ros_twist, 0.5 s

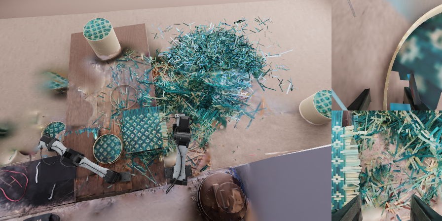R 274 -267 315, 50 2 -87, 4 -100 0, 50. L 291 816 -45, -3 63 -78, 100 4 0, 32. Camera -26 -201 1453, 34 1 -94, -8 -100 -5

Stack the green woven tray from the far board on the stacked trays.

right_twist: {linear: {x: 0.000, y: 0.000, z: 0.000}, angular: {x: 0.00, y: 0.00, z: 0.00}}
right_gripper: {position: 0.050}
left_twist: {linear: {x: 0.000, y: 0.000, z: -0.011}, angular: {x: 0.00, y: 0.00, z: 0.02}}
left_gripper: {position: 0.000}
